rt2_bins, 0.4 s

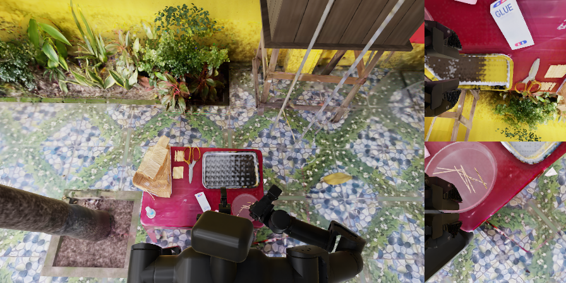R 269 -193 68, 5 -10 -99, -67 -74 4, 4. L 371 -21 99, 83 3 -56, 56 2 83, 34. Camera -11 40 1398, 46 0 -89, 2 -100 1

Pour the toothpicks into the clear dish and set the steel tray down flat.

0 129 130 130 123 129 128 255 128 128 128 128 128 128 146
